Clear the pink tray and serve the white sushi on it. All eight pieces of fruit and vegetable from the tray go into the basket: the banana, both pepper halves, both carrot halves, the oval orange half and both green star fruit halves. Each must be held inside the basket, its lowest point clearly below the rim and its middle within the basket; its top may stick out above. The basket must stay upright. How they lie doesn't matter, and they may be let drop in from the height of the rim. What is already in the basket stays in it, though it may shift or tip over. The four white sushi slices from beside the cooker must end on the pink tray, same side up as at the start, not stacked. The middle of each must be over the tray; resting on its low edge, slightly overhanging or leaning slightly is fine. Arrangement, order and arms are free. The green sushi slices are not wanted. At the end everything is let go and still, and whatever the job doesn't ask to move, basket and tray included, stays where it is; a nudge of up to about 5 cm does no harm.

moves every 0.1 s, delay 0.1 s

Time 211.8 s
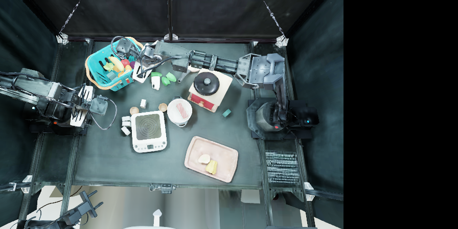C574 R463675348450585516469500405052 L428683304525597496517500599063

R531499467498498493500
R523498473499498495500
R523500472499498494500
R526503471498499493500
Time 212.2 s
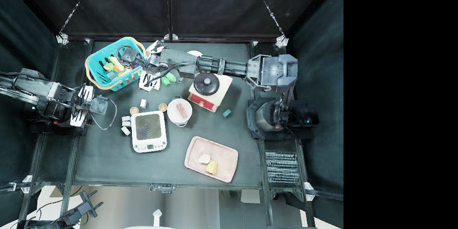C574 R471676339456589514471501404052 L428683304525597496517500599063

R531503467498498492500
R523502474499498494500
R523504473499498494500
R527507472498498493500
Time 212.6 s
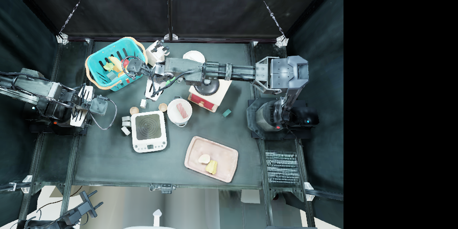C574 R479677329463592512472501404052 L428683304525597496517500599063

R531509468498498491500
R524505475499498493500
R524507474499498493505
R527509473498499493505
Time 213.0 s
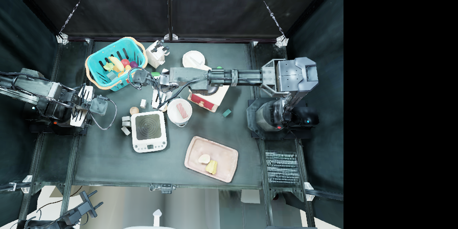C574 R487680320470595509473501404052 L428683304525597496517500599063

R531511469498498492500
R524508474498498493500
R525508474498498493500
R528510472498498492500
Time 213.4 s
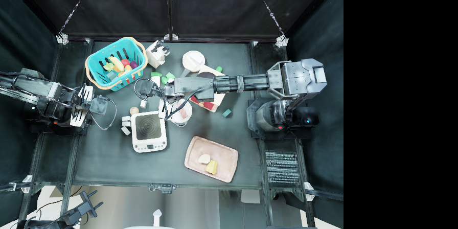C574 R494682312477597507474501403056 L428683304525597496517500599063

R531510468498498492500
R524508474499498493500
R525509474499498494500
R528511473498499493500
